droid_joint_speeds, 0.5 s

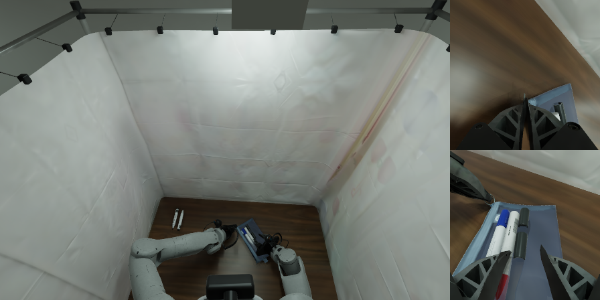R joints -107 -70 92 -106 -1 26 34, 422 -163 31, 69 45 -57, 55 -83 0, 40. L joints 27 -59 16 -89 -142 -15 21, 484 -34 22, 54 -47 -69, 17 -75 64, 3. Camera -64 -1 1250, 69 1 -72, -1 -100 -2

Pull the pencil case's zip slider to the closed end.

[0.00, 0.00, 0.00, 0.00, 0.00, 0.00, 0.00, 0.51, 0.04, -0.02, 0.04, -0.20, 0.06, -0.22, 0.11, 1.00]
